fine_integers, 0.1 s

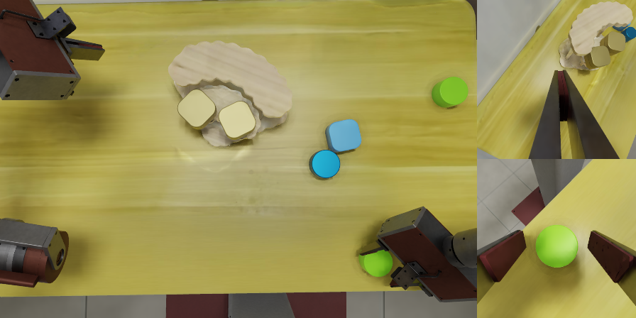R 207 -217 54, -35 35 -87, 72 70 -1, 73. L 558 276 201, 18 -47 -86, -81 -57 14, 0. Camera 377 50 742, 4 1 -100, 1 -100 -1
20724,-21699,5446,-10293,-24355,-2654,7265,55778,27637,20108,24458,-12085,5473,0

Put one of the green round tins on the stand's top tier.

20607,-21712,4485,-10259,-24378,-2648,7324,55762,27632,20085,24462,-12074,5459,0
